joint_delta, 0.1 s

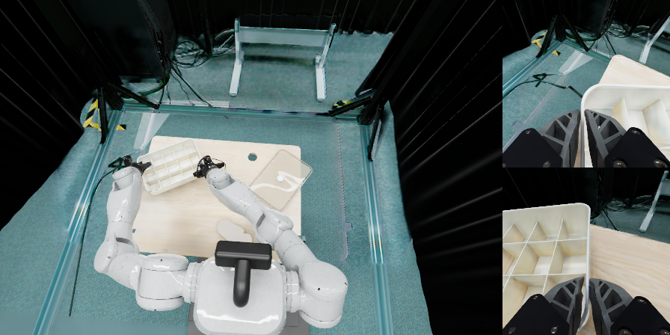R joints -45 -109 27 -33 53 16 -17, 548 246 70, 64 48 -60, 50 -85 -14, 8. L joints 75 -40 -77 -65 -71 33 17, 516 555 73, 64 24 -73, 46 -88 11, 4. Camera -27 -16 1273, 43 2 -90, 8 -100 1

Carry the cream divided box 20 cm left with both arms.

R499496500506503505505492 L499500501502500505502496
